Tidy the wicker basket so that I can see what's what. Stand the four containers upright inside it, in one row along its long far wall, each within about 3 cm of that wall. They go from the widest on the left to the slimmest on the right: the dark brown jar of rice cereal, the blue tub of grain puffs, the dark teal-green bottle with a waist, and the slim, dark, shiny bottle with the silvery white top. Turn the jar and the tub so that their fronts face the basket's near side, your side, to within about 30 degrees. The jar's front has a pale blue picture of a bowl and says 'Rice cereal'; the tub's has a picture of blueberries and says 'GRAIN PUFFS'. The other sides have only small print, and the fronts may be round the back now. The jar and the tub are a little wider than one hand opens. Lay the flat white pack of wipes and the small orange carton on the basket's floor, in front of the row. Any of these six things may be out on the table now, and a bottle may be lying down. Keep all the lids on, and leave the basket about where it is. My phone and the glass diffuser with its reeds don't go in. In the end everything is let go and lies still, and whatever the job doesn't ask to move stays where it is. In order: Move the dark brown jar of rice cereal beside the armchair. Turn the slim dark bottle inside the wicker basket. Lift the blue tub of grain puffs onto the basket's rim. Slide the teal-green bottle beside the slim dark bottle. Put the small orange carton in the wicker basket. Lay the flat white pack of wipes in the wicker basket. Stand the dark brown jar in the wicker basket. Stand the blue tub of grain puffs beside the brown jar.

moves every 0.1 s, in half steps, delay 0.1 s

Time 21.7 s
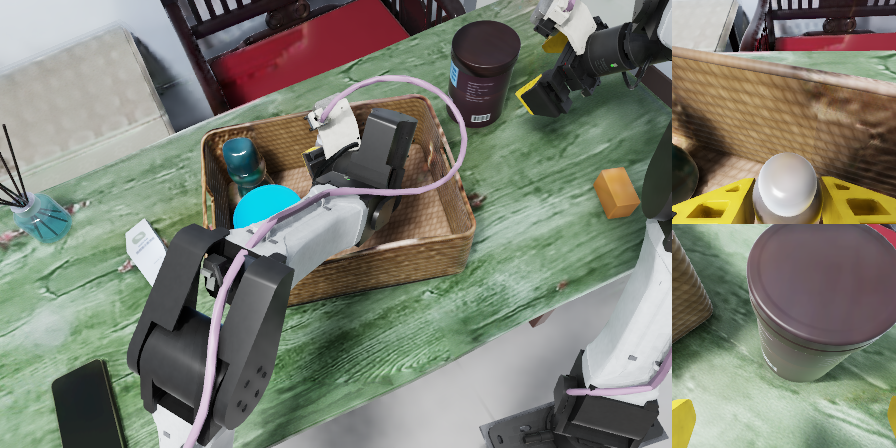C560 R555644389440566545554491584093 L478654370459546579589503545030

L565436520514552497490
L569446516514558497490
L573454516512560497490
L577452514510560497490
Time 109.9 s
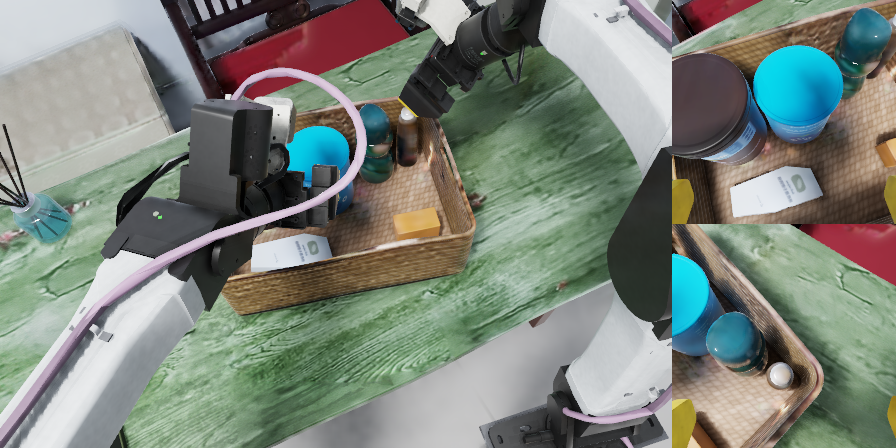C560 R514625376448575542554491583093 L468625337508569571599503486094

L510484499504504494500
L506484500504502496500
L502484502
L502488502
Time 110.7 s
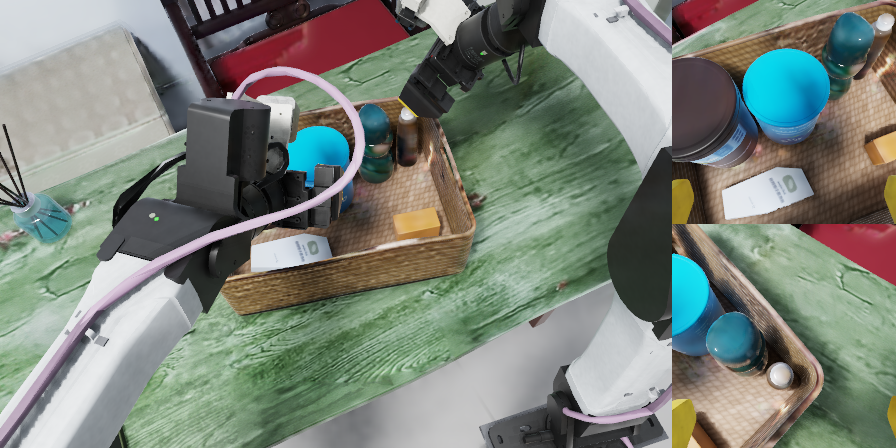C560 R514625376448575542554491583093 L470624336512569571599500483094

hold
hold
hold
hold
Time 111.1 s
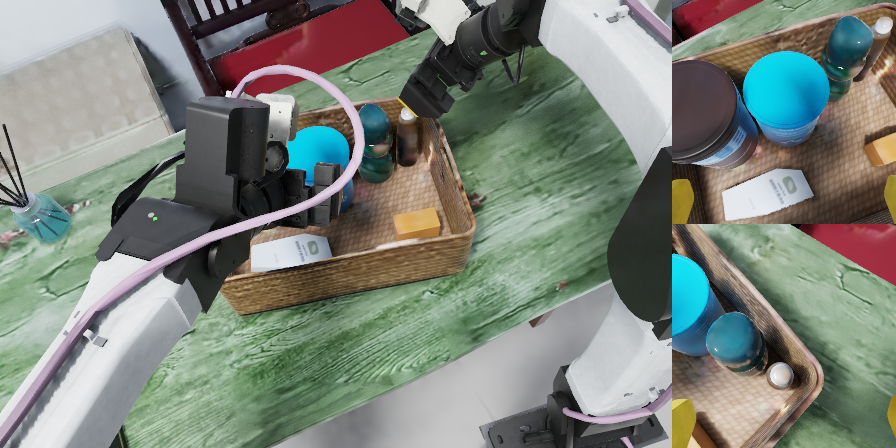C560 R514625376448575542554491583093 L470623336512569572599500483094

hold
hold
hold
hold
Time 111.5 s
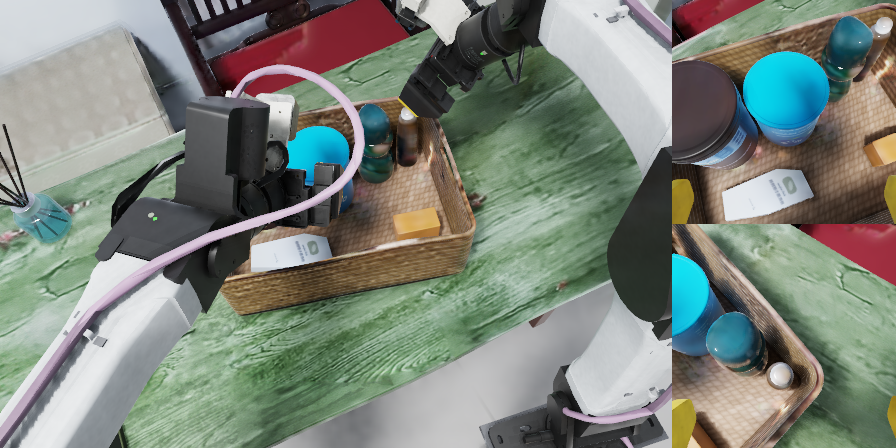C560 R514625376448575542554491583093 L470623336512568572599500483094

hold
hold
hold
hold
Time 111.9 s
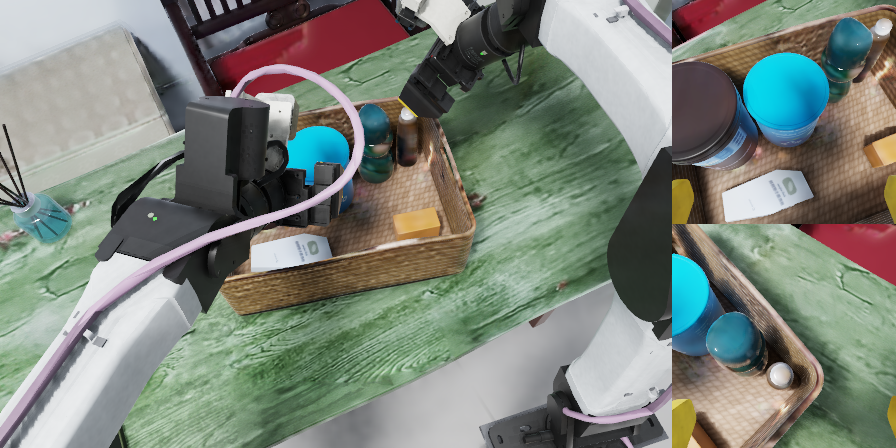C560 R514625376448575542554491583093 L470623336512568572599500483094

done
